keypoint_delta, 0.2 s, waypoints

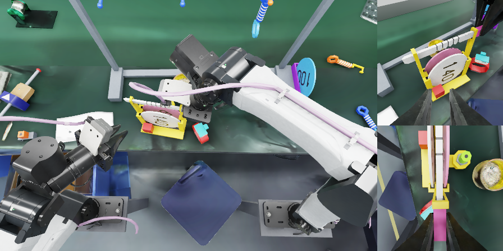R -5 540 215, -30 95 9, 19 -3 98, 12. L -185 527 151, 57 43 70, 77 1 -64, 20. Camera 715, -1 95 30, 100 2 0

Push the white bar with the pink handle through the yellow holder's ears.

R500498500501499513496500490 L500500500500500500500500500
